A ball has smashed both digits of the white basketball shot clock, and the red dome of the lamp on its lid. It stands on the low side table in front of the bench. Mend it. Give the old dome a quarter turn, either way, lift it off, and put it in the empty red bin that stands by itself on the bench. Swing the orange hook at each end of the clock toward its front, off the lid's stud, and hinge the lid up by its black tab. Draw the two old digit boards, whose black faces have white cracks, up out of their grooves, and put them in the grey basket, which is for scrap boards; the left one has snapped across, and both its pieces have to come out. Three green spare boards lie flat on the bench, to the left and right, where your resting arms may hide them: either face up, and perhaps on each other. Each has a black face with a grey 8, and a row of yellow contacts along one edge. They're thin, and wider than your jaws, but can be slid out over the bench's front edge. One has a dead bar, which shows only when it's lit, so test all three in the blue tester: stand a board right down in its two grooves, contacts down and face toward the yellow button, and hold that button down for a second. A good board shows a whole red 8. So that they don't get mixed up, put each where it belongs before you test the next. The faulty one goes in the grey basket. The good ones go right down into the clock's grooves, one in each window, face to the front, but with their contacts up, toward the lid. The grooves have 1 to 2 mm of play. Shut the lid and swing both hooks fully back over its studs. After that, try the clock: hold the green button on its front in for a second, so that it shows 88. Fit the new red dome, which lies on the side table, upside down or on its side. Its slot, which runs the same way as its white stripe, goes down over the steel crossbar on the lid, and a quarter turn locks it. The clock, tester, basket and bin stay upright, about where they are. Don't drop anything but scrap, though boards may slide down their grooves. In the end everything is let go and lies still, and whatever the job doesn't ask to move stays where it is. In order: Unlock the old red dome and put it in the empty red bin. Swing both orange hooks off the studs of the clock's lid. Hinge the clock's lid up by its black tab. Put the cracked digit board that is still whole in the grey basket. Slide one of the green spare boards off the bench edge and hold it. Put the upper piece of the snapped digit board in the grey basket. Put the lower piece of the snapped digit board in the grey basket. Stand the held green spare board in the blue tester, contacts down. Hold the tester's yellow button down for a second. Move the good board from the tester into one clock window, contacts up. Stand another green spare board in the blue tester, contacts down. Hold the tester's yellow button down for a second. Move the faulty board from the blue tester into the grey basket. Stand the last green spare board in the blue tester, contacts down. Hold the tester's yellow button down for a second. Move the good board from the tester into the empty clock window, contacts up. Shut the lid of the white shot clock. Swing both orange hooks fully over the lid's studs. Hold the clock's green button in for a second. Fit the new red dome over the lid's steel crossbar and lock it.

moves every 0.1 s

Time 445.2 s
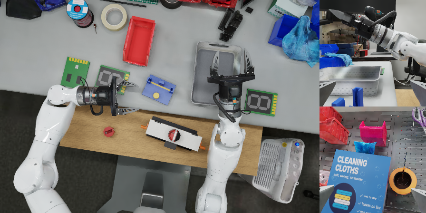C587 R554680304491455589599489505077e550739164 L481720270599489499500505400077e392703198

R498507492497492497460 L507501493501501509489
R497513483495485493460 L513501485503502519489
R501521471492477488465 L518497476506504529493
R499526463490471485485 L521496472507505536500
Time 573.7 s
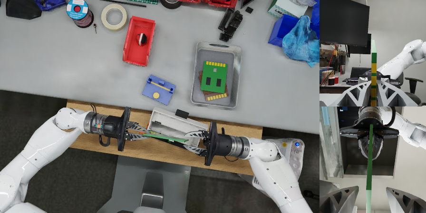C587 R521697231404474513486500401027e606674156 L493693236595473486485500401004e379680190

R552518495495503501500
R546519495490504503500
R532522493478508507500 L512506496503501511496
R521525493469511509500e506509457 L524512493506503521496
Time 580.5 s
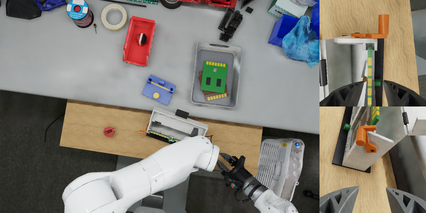C587 R557749211449566555529453583027e599662102 L526744222504600496469498405022e458630203

R455500500 L484459531484481480505
R461499499 L474459547479475476500
R474499498 L474458549477475474500
R489500499 L471469555476475474500
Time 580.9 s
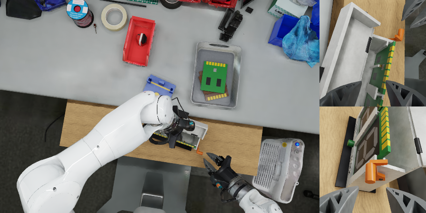C587 R545749211448566555529453583027e600663103 L518727238540588475493475403025e434635210

R495500499 L470480556474477475500
L477504553475479479500
L488522548477481482500
L495522523486489490500
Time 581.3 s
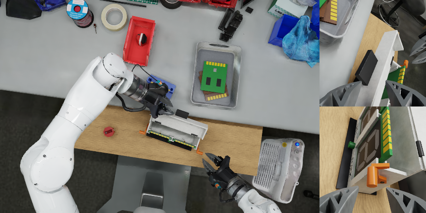C587 R544749211448565555529453583027e600663104 L510727257570563465507446416025e425654218

L499513506495496498500
L503500499
L502498500
L502498499
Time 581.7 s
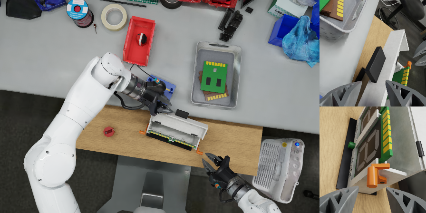C587 R544749211448565555529453583027e600663104 L510729258571561465508444418025e425657219

L502498499
L502499500
hold
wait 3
L508506496
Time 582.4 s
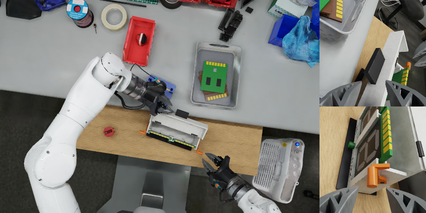C587 R544749211448565555529453583027e600663104 L511729258571561465508444417025e425657220

L516512493
L519516489
L518517489
L508502485514504495500
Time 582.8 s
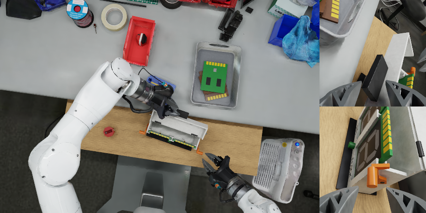C587 R544749211448565555529453583027e600663104 L518734255572562467506448415025e425657219

L498488480527508490500
L489477476531508488500
L487481475531508489500
L486487473531508490500
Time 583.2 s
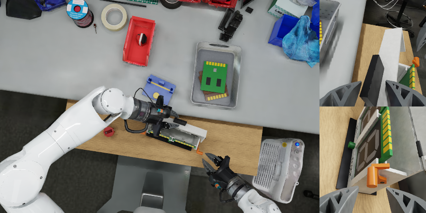C587 R544749211448565555529453583027e600663104 L516729246578561485489490401025e406649209

L486492473531507491500e447501465
L486498472531506492500e450509465
L487501473531506491500
L488507474531506492500
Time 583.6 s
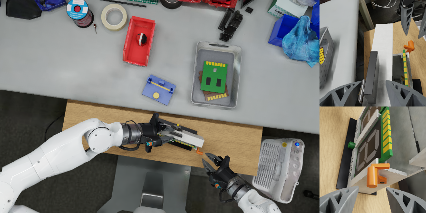C587 R544749211448565555529453583027e600663104 L512730235584554503479538410025e389651197

L490510476531505492500
L491514477530505492500
L493517479530505492500
L495522483530504493500
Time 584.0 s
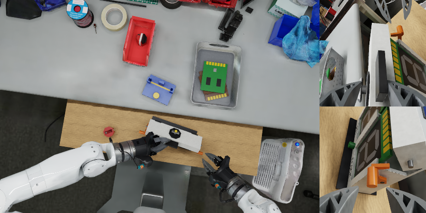C587 R544749211448565555529453583027e600663104 L508736228590540519479577440025e380660190

L496527484530504494500e493530499
L497531487530504495500e502530511
L497534490529504496500
L499525490515503498500
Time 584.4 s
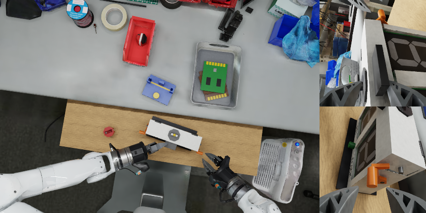C587 R544749211448565555529453583027e600663104 L507746226593523529482596479025e381670193

L501514489
L501501496
hold
hold
L487496496
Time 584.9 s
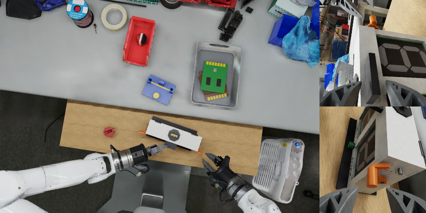C587 R544749211448565555529453583027e600663104 L507747223593523527482596480025e380672192

L475493493
L468492500494495502500
L469489507487491503500
L468485515479488503500
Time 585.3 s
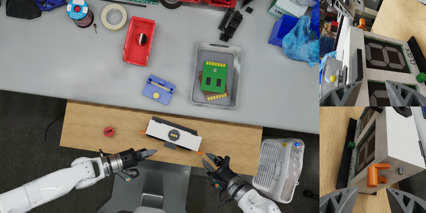C587 R544749211448565555529453583027e600663104 L495749219590534526476590464025e370674172

L466481523474486503500
L458484525469488506500e497530450
L451491520466492509500e500501492
L461505527470494513500
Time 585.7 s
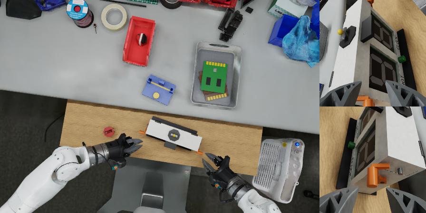C587 R544749211448565555529453583027e600663104 L479745228582554519476563426025e368683156

L475515536475495516500
L490510522487499511500
L498502507498502505500
L501501498
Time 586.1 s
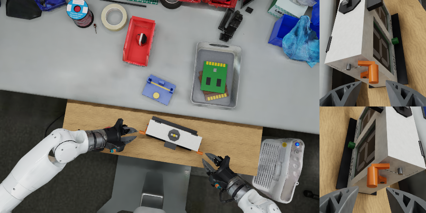C587 R544749211448565555529453583027e600663104 L474748235575566512471547417025e369673171

hold
hold
hold
hold
R495505505 L506507501
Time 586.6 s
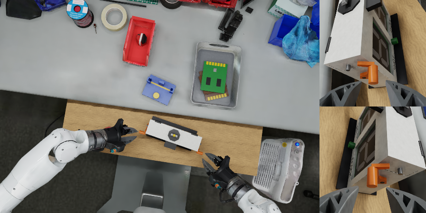C587 R544749211448566555529453583027e601663104 L475748236575565512471548417025e370672172

R490511510 L513513502
R487513511 L515517499
R489514510 L515517498
R495505510 L511507503
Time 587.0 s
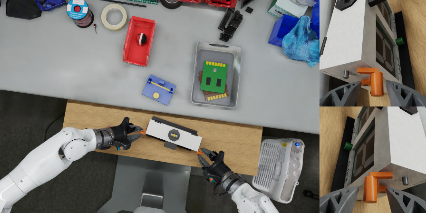C587 R540754215448565555529453583027e604667111 L480753237575565512472548417025e373668179

R501498510 L507497507
R505492511 L506491513
R505491512 L505491514
R505491513 L505493513
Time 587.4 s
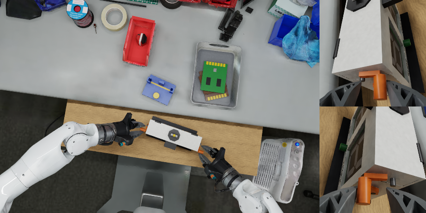C587 R541751219448566554529454584027e605668113 L482751241575566511471547417026e375666184

R505493514 L504495511
R504494512 L503497506
R504495510 L501499502
R503496506
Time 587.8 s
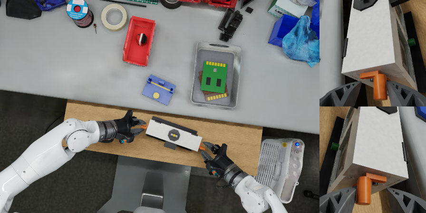C587 R542750222448566555529453584027e605670114 L483750243574566511471547417026e377664186

R501498503
R501499502
R500499502
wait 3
R499501496 L498501496
R498503490 L496503491
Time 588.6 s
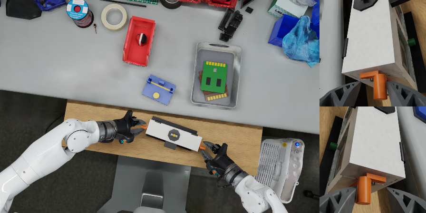C587 R542750222448565555529453583027e605669113 L483750243575566511471547417026e376665185

R506494483 L485493490
R514484478 L475483492
R511497472500508506473 L461494496497497513540
R502515466501514513473 L450512494495496526540
